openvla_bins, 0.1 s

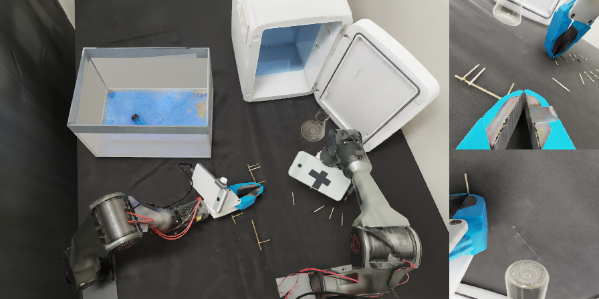R 296 90 995, 0 37 93, -83 -51 20, 1. L 109 123 971, 82 -25 51, 56 54 -63, 0. Camera 968, 1 -36 -93

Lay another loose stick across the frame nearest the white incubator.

118 125 127 130 130 137 0 128 128 128 128 128 128 0
